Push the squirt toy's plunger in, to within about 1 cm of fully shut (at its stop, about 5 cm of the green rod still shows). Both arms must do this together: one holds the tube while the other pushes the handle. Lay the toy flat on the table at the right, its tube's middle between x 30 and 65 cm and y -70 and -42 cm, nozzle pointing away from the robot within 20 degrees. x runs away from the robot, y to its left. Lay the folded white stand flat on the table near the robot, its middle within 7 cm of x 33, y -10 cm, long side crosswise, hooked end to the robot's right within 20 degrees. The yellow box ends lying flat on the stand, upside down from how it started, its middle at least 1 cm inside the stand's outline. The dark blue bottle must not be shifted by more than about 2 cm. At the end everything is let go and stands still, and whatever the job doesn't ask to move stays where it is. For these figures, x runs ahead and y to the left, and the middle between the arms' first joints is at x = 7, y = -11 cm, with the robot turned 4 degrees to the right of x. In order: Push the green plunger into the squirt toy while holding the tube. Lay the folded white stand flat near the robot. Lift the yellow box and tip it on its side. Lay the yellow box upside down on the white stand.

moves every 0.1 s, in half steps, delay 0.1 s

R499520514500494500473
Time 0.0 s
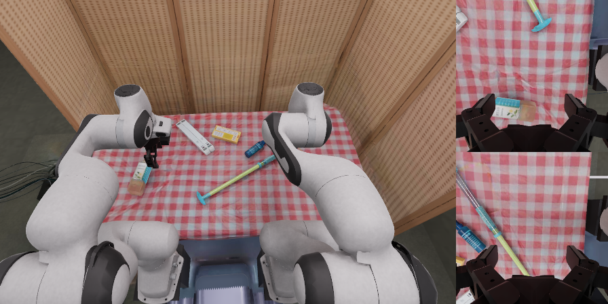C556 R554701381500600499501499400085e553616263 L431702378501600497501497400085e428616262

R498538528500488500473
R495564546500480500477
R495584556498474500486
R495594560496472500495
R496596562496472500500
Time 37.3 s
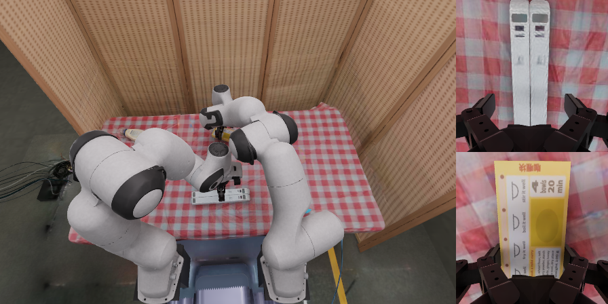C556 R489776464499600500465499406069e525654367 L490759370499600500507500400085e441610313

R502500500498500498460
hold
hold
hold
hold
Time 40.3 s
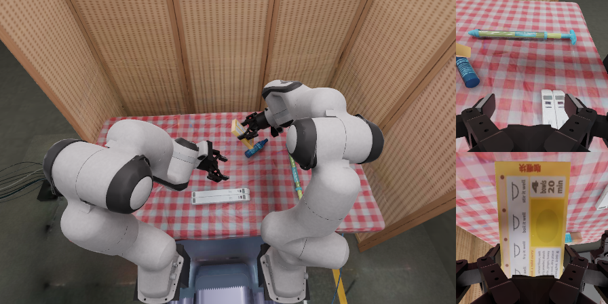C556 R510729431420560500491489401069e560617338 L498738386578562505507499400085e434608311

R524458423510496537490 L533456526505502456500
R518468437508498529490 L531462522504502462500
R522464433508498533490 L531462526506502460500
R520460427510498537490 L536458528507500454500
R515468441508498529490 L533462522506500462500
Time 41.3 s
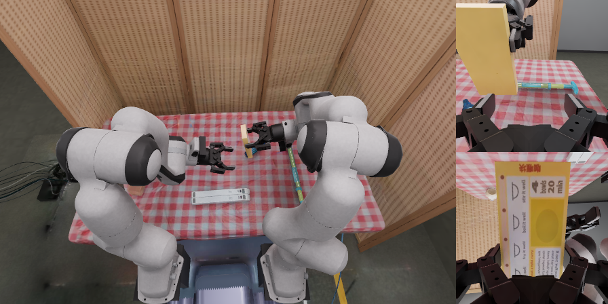C556 R515713410402520494505494400069e565615331 L506727393597525506507498400085e435612325

R501476456507502522490 L529466520506500470500
R500482460505504518490 L525468519506500472500
R500486466505504516490 L523470515507500476500
R501494476503506510490 L517474513507500480500
R501496480504506508490 L515474511505500482500
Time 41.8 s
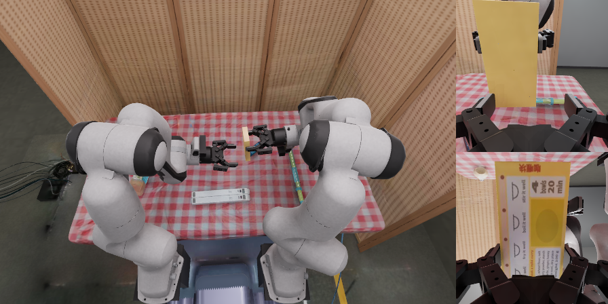C556 R515708403401507491509497400069e566615330 L509725396599512506506498400085e436614331

R501496480504506508490 L516472509505498482500
R501494478503506510490 L518470509505498482500
R501494478503506510490 L518470509505498480500
R501496478503506510490 L518470509505500482500
R503500484504506506490 L516474507505500484500
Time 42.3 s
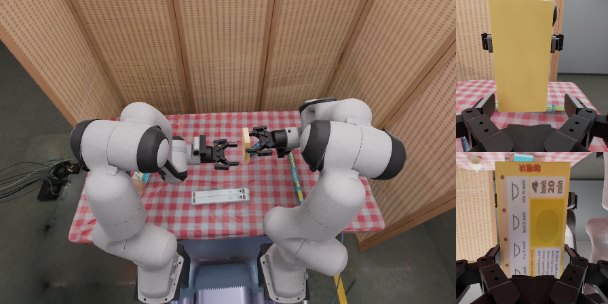C556 R514706401401502490510499401069e567615330 L511724397600507506506498400085e437616334

R503504488502508504490 L512476507505500486500
R502506492502508502490 L512478505505498488500
R502506494502508502490 L510478503507498490500
R502506494502508502490 L510476503507498490500
R502506494502508502490 L510476501505500490500
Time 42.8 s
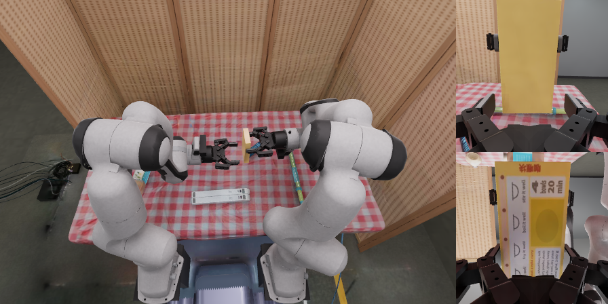C556 R514706400401500490510499401069e567615330 L511723398600504506507498400085e437616335

R502506494502506500490 L510480501504500492500
R502504494 L506488500
L504494500
hold
hold
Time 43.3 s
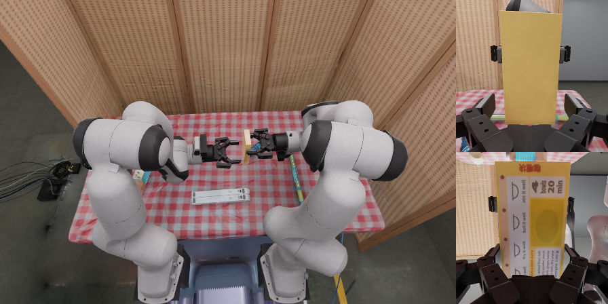C556 R515706399400499493507500400069e567614330 L512721398600500507507500400085e437616335

R498502502
R498504502
R498506502
R498506504
R498506504
R498504504
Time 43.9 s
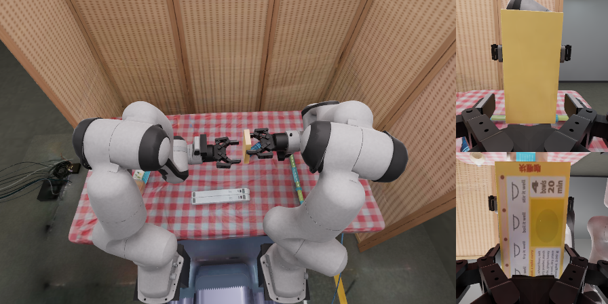C556 R515706399400499493507501400069e567614329 L512720398600500507507501400085e437616335

R498504502
R498502502
hold
R484502501
R474502501
R474502501
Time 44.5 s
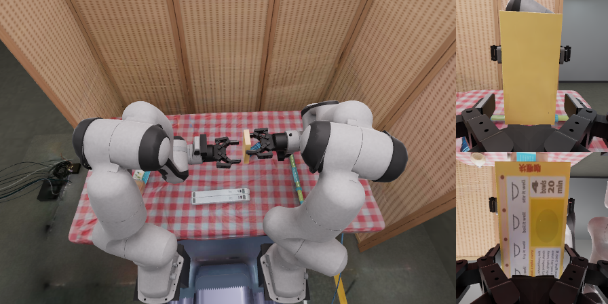C556 R514706399400500493507501400069e566614329 L512720398600500507507501400085e437616335

R472500498
R476500497
R478500497
R484500497
R484498497
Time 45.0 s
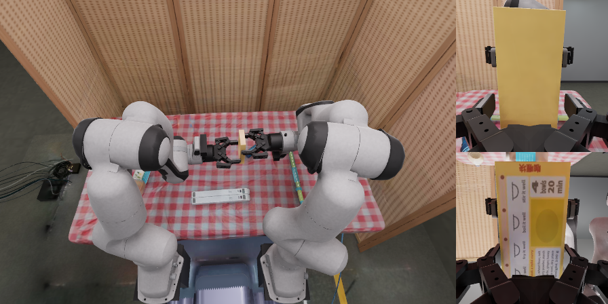C556 R510707399400500492508500400069e565614329 L512720398600500507507501400085e437616335

R482498497
R482498497
R486498497
R492496498
R496496498
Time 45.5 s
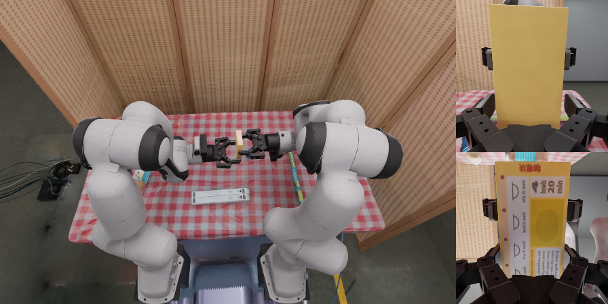C556 R507707399400499492508500400069e564614330 L512720398600500507507501400085e437616335

R498496498
R498496498
R498496498
R498496498
R500498498
hold
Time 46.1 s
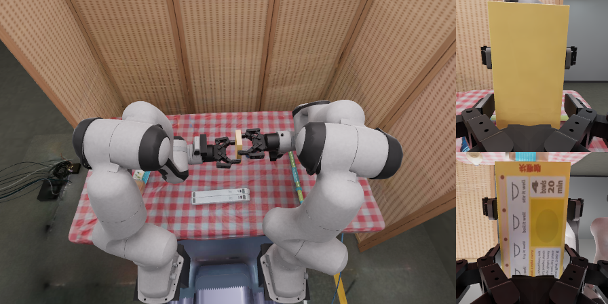C556 R506706399400500492508500400069e564614329 L512720398600500507507500400085e437616335

hold
hold
hold
hold
L500500500500500500460
L500500500500500500460
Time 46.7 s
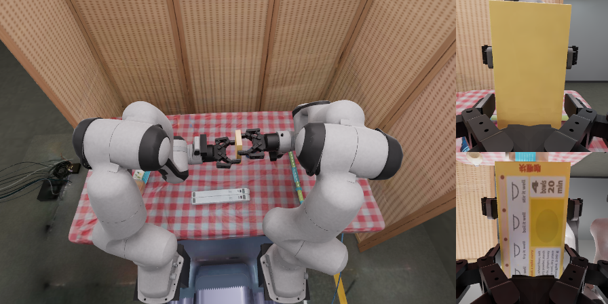C556 R506706398400500493507500400069e564613328 L512720398600500507507500400083e437616335

L500500500500500500460
L500500500500500500460
L500500498500500500460
L500500498500500500460
L500500498500500500460
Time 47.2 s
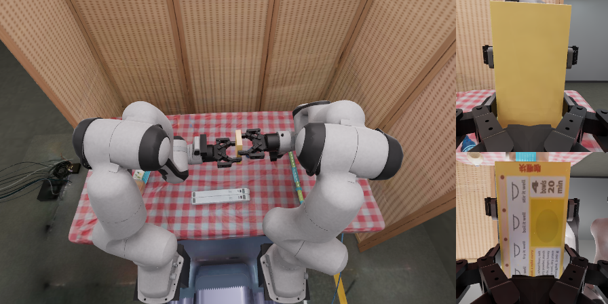C556 R507706398400500493507500400069e564613328 L512721398600500507507500400070e437616335

hold
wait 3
R500500500500500502516
R500500500500500502516
R500500500500500502516
R500500500500500502510
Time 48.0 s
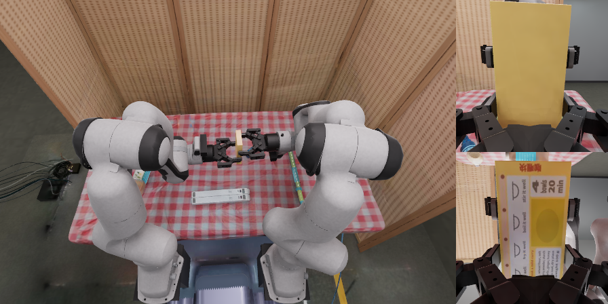C556 R506706398400500493507500400080e564613328 L512721398600500507507500400070e437616335

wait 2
L500496500
L500496500
L500496500
L500496500
L500496500
R518498501 L478500497500500504490
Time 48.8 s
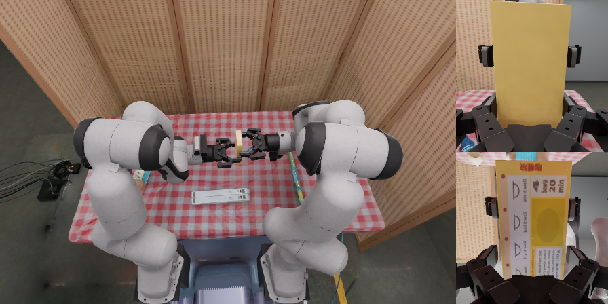C556 R507707398400500493507500400085e564614329 L512721398600500507507500400070e437616335

R538498502 L458504492498500508490
R566498504 L447516483497498522490
R590500503 L445524475494498532490
R590502503 L453520473494498534490
R596504503 L464516470492498534490
R596504503 L470518468490496535490
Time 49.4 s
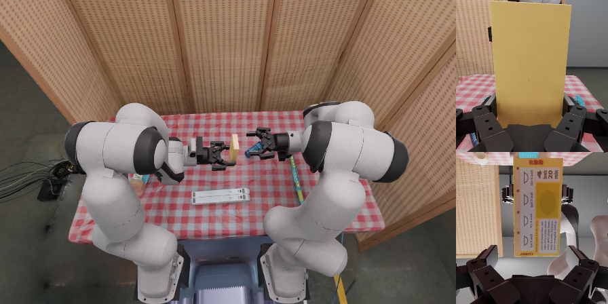C556 R518706399400499495505500400085e568614329 L505726396599514509509500400070e435614330

R590504503500494498500 L478518467490498535490
R594504503500494498500 L480522463488498537490
R596504503498494498500 L480524463488498539490
R586504503498492498500 L482520467490498535490
R578504502498492498500 L480524465490496541490
